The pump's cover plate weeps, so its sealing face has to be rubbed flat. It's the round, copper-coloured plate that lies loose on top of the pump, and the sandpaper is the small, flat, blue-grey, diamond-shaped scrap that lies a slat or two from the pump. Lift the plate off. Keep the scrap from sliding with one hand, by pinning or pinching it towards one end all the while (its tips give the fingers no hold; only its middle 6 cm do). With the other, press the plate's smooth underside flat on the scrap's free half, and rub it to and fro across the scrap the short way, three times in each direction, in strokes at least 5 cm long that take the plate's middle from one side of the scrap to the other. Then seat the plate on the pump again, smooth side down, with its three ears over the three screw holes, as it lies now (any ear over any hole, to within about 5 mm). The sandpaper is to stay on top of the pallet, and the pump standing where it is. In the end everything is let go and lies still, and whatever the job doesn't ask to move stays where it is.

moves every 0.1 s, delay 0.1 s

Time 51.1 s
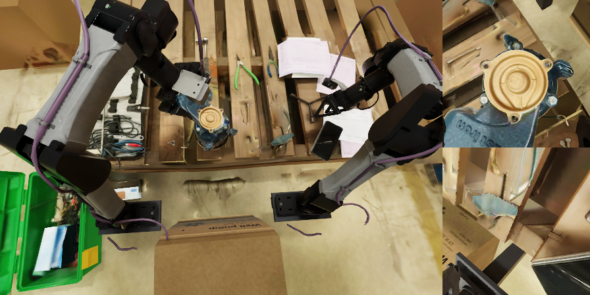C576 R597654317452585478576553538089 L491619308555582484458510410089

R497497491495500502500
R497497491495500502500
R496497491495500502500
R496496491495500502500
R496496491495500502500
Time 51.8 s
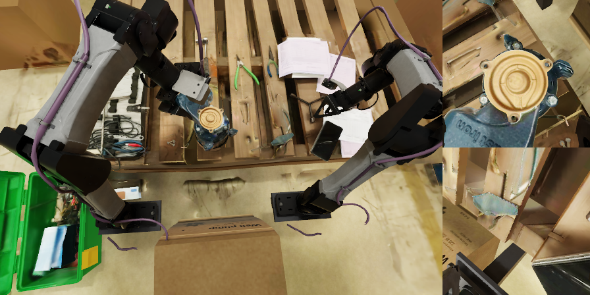C576 R597654316452585478576553538089 L491619308555582484458510410089

done
